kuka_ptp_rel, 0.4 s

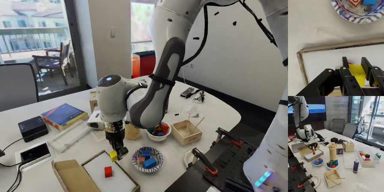R joints 15 35 18 -127 -41 157 -18, 430 304 133, 6 -7 -100, -99 8 -7, 29. Camera 30 523 648, 66 -58 -47, -65 -76 2

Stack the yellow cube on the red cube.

PTP_REL {A1 0.72, A2 3.59, A3 -0.95, A4 1.84, A5 -0.37, A6 2.64, A7 2.67}
GRIP(0.2)
